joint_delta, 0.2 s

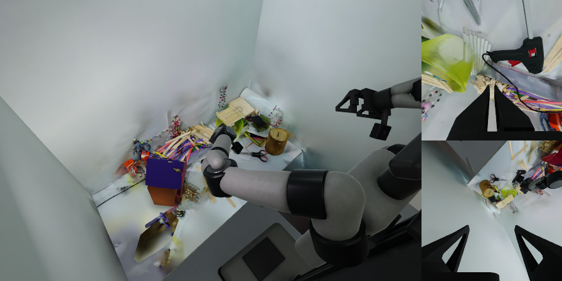R joints -139 130 -106 -141 -16 -44 -73, 200 -244 438, 57 2 -82, 46 82 34, 89. L joints -56 15 -77 -68 -55 -2 -44, 560 7 98, 48 -8 -87, -31 92 -25, 8. Camera 23 432 955, 50 -37 -78, -58 -82 1

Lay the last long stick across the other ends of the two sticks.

L474523494465519504477496
